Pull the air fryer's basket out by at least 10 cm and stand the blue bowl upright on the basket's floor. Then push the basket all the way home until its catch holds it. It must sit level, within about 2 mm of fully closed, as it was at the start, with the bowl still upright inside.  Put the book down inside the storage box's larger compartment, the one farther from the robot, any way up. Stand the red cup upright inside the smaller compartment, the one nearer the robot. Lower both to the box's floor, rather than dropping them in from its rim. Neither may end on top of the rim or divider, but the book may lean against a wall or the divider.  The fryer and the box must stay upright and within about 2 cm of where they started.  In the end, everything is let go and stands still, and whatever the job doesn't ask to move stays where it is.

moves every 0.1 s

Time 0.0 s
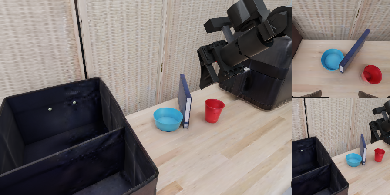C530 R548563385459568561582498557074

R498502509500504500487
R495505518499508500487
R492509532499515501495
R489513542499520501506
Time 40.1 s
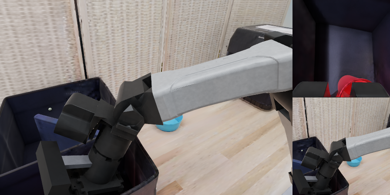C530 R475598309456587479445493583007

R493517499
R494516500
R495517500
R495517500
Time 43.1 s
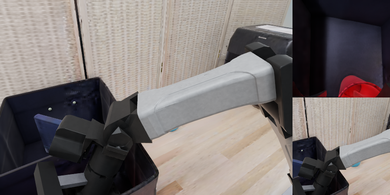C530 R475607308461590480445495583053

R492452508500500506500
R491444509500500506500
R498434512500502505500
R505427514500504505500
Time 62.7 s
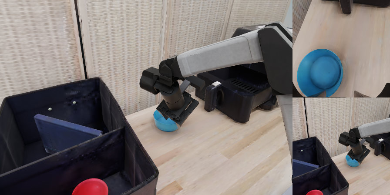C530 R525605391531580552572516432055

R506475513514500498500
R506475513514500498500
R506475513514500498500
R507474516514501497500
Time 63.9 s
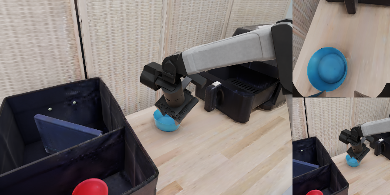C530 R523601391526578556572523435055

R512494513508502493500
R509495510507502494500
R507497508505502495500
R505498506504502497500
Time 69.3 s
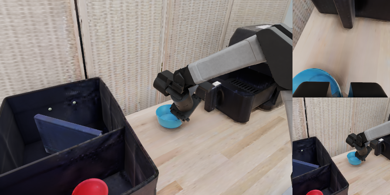C530 R537609404534573559573519434004

R522432519507501503496
R525433519507501502496
R531439517505500499496
R539436520505501498496
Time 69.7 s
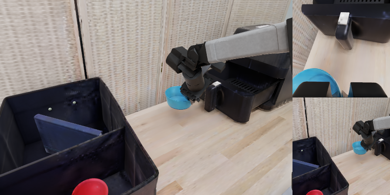C530 R545593411535571561570523432004

R548430526507502499496
R552428527508503500496
R546438523507502500496
R539449518506500500496
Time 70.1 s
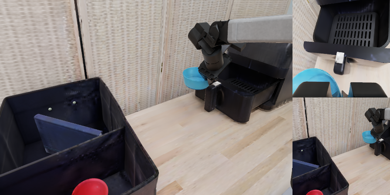C530 R562578421541568561565526429004

R533458514504499499496
R522466509503498500496
R524465512505499500496
R528467514505500500496
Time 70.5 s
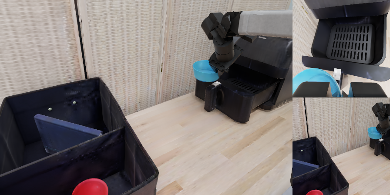C530 R571572425542567561564525428004

R534467517505501500496
R528468516506501500496
R527473517505501500496
R527480519504500500496
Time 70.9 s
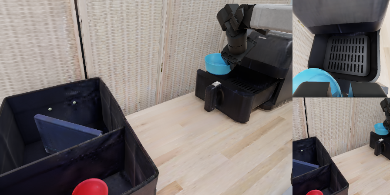C530 R583567429545566560561526425004

R530483522503500500496
R525486520503500500496
R522489520504500499496
R516491518504500499496
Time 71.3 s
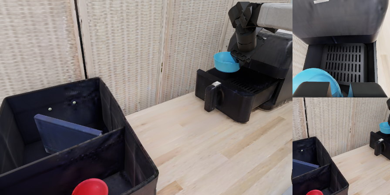C530 R593567434548566558559524423004

R513491519505499500496
R511490519505499500496
R512488516506500500496
R510487515506500500496
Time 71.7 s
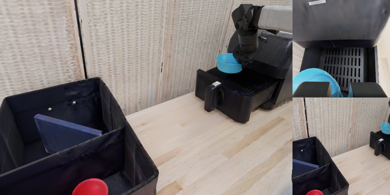C530 R597569437549567556558523422004

R506487514506500500496
R505488514505500500496
R505489514505500500496
R506490513505500500496
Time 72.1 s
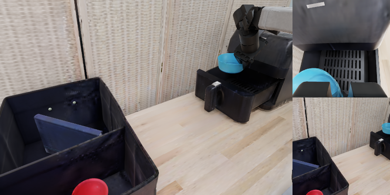C530 R599569438549567556558523422004

R506490511505500500496
R504488510506499500496
R501487510506499500496
R500487509505499500496
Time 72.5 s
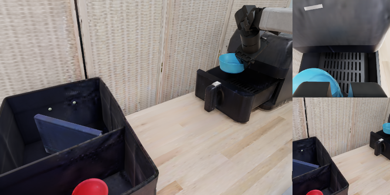C530 R600570439549566556557524422004

R499488507505499500496
R499488507505499500496
R499488507505499500496
R500488506504499500496
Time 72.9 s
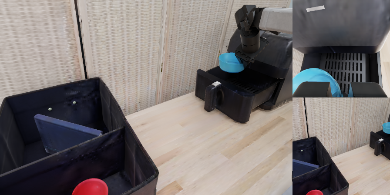C530 R600569440549566557558525422004

R500490504503500500496
R500491503
R500496501
hold
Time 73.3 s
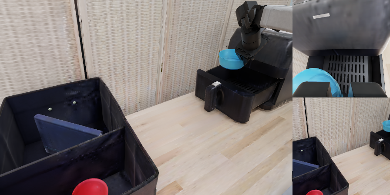C530 R600566442549564559558527423004

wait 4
R501502499
R501502499
hold
hold
hold
R506510505500502499496
R512518510500503497496
R514532513499504497496
R515544514498505497496
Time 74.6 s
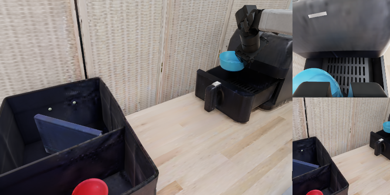C530 R602571444551563558557526422004

R512548513498505497496
R509548512499504498496
R508545512500503498496
R508539513502503499496
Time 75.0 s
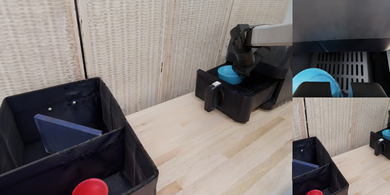C530 R605587446554566553555520419004

R507527512503503499496
R509522510504503499496
R510518509505503499496
R512518508505503499496
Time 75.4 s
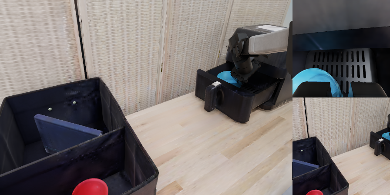C530 R606594448555564553554521418004

R512519508504503499496
R510517506503502499496
R507515505
R506512504
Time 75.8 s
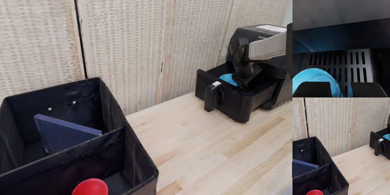C530 R609598449556563553552523418004

R505512504
R506513504
R506515502
R505514501
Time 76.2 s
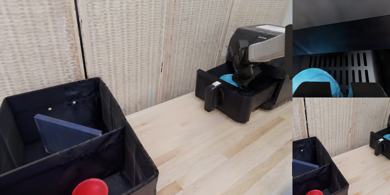C530 R610600451557562554552524418004

R503511500
R502508500
R501506500
R501507499
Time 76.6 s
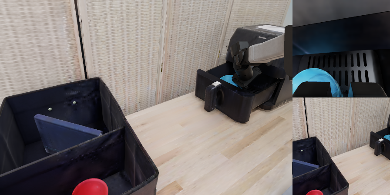C530 R611601451557562554552524418004

R501507499
R501506499
R501505499
R501502500
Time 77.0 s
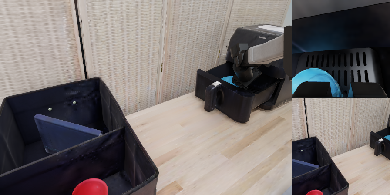C530 R611603451557562554552523418004

hold
hold
hold
hold
R499499500500500500540
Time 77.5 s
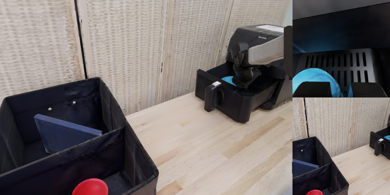C530 R611603451557562554552523418007

R499499500500500500540
R499498500500500500540
R499498500500500500524
R499491499500500500506
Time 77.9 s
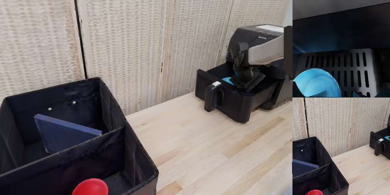C530 R611603451557562554552523418054

R499484499499500500505
R499473499
R499461499
R494448496
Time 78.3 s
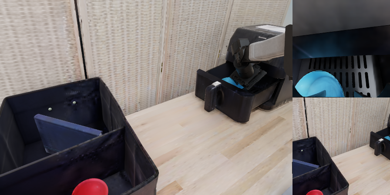C530 R611598452557562553552523418056

R487441491
R471438480498500499500
R456435472498500498500
R461448474
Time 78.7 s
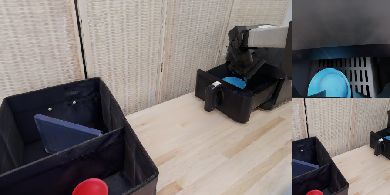C530 R604585450557563553553521418056

R462457473
R470467471499502498500
R472469470498503497500
R480469475500503497500
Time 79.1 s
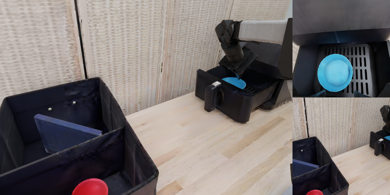C530 R592580444558564551555517418056

R472468476501501498500
R469472475
R465473472501502498500
R473474477502502498500
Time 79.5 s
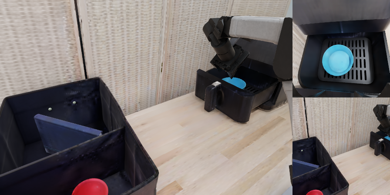C530 R582577439558563551556515419056

R472479477502502498500
R472488475501503497500
R469492473500503496500
R475493479500502497500
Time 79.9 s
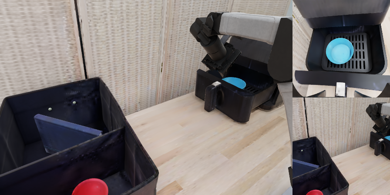C530 R571574433559562552557514419056

R473502481499502496500
R474511481498503495500
R472516480497504494500
R478512482498503495500
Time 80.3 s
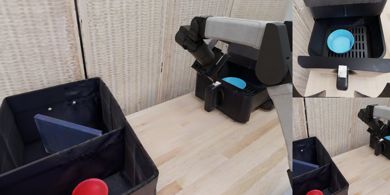C530 R562579429561561550557510418056

R484518487498504494500
R494523493499506493500
R498531499499507492500
R504536504500507490500
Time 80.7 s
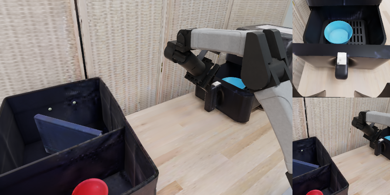C530 R558590427567559545554503416056

R509535507501507490500
R508520507503505492500
R512513509505503493500
R515509510507501493500
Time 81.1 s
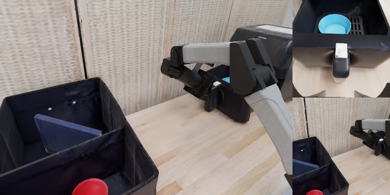C530 R560601428573554542551498414056

R514505509507501494500
R516502511506501495500
R513495514508500496500
R511494512506500496500
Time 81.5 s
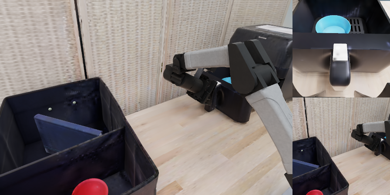C530 R565606430576549542549499413056

R511495509505500497500
R509491509505499497500
R509493508504499497500
R507490506503499498500
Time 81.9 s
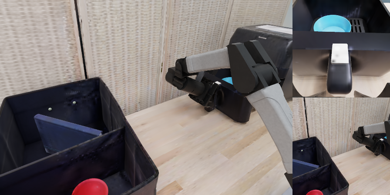C530 R567608432577547543550498413056

R506486507505500498500
R507487507505500498500
R508488506504500497500
R508489505503500498500
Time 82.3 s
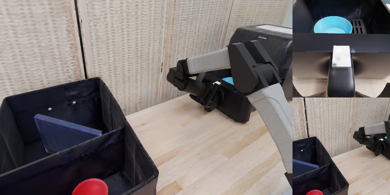C530 R569609434578545544550499413056

R506487504503500498500
R504487502503499499500
R502486501503499499500
R502485501
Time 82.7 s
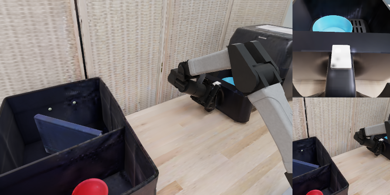C530 R570611434578545544550498413056

R501481502504500500500
R500480502504500500500
R501481502503500500500
R501484501
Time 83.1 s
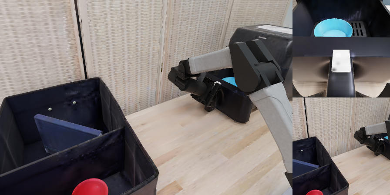C530 R570608434578544545550501413056

R501490500
R500496500
R500501499
R500502500
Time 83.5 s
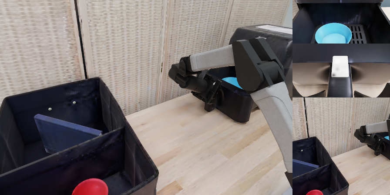C530 R570605434578543546550501413056

R499503500
R499503501
R499504501
R499504500
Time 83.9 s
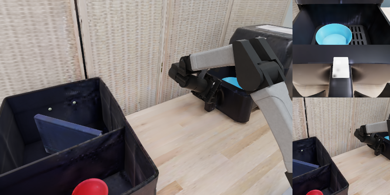C530 R570604435578543546550502413056

R500505500
R500505499
R500505499
R500505499499500499460
R500505499499500499460
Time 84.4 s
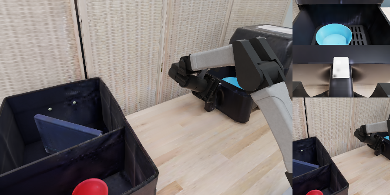C530 R570604435578543546550501414037

R500505499499500500460
R500505500500500500471
R500505500500500500471
R500505500500500500471
R501499501499500502490
R502493501498500503490
R503486502497500505490
R504479503496499508490
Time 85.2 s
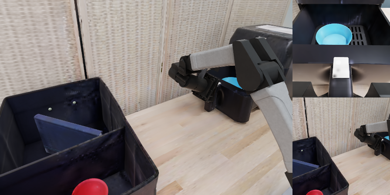C530 R570604435578544545550500414030

R508471505495499510490
R511466507494498511490
R520466511495498510490
R528468514496498509490
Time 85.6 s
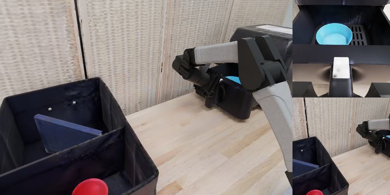C530 R572601437575550544551500414029

R534473516497498507490
R539477518498499505490
R541479520499499503490
R539481518
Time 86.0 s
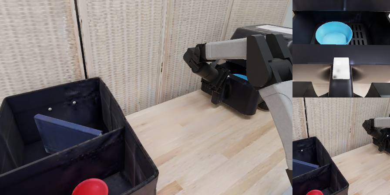C530 R581599443573554543551500414029

R531481514
R528482512
R526482510
R525483510
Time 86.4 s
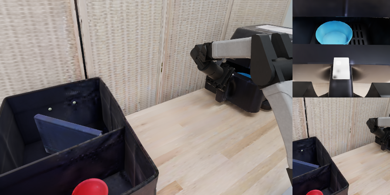C530 R586599446572555543552500414029

R525484509
R523484508
R523485507
R523485507
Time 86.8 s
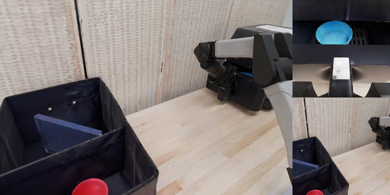C530 R588598448571556544553500415029

R524486507
R525486507
R523486507
R521487506
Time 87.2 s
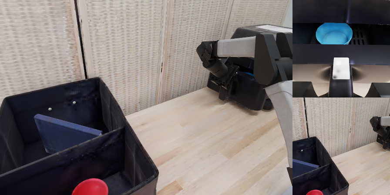C530 R590598449570556544553500415029

R519487505
R518487504502502498490
R517488504502502498490
R517488504502502498490
